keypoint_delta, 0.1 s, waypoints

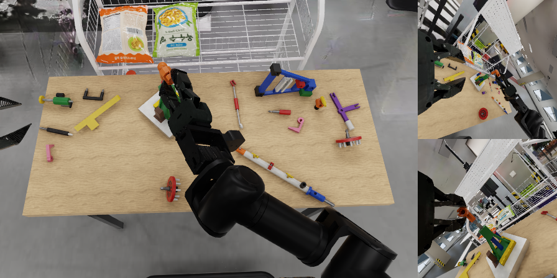R -92 630 424, -38 17 91, -58 72 -38, 27. L -400 603 305, 72 38 58, 39 46 -79, 44. Camera 846, 0 92 38, 100 0 0

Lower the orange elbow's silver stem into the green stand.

R501508499485519491515482510 L500500500501502497498498504
